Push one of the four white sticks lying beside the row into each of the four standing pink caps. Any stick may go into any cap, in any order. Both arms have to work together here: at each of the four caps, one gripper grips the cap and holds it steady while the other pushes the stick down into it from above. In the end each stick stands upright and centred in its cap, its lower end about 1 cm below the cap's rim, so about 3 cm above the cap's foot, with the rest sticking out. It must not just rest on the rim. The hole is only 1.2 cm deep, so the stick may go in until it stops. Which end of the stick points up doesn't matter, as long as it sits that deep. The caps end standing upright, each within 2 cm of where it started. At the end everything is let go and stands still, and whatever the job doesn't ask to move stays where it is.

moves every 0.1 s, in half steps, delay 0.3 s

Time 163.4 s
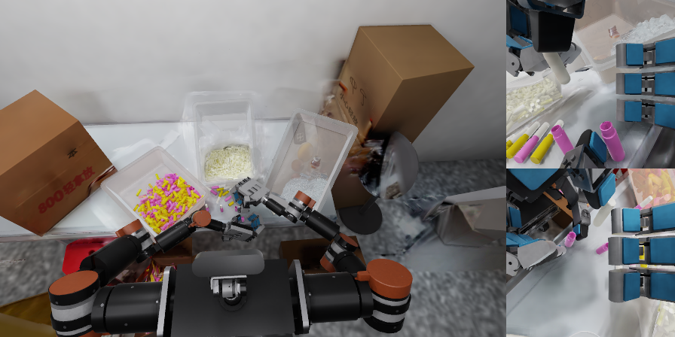C557 R484808394481594473525478406003e595774336 L491829389514515598599495487025e395765327

R500528498
R500530498
R498524498
R498516500
R500506500
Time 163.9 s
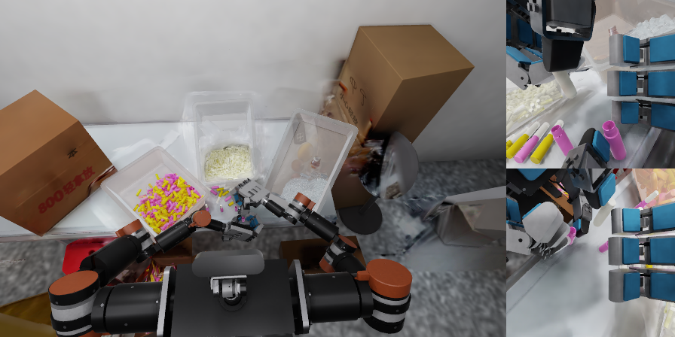C557 R484813394481594473525478406003e594775334 L491829389514515598599495487010e395765327

hold
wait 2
R502506492500502498500
R507508482500502494500
R508508472500500492500
R510512471503500490500
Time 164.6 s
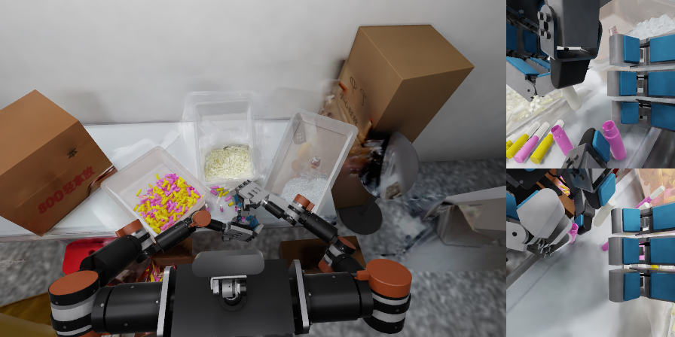C557 R484816394481595474524478405003e593777333 L491829389514515598599495487010e395765327

R507512480
R503512490
R502510498
R500506500
Re493508490
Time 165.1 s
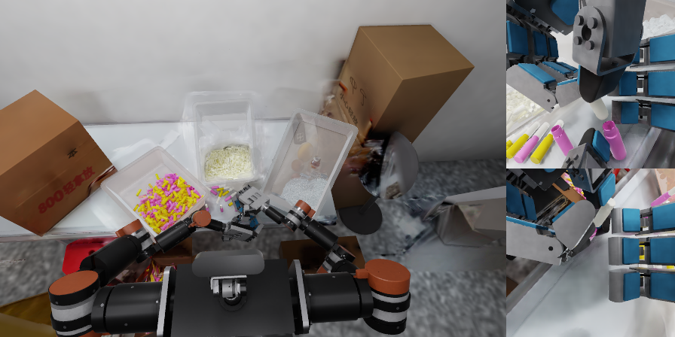C557 R486819388487596475522478405003e593782327 L491829389514515598599495487010e395765327

Re493508490
hold
hold
hold
hold
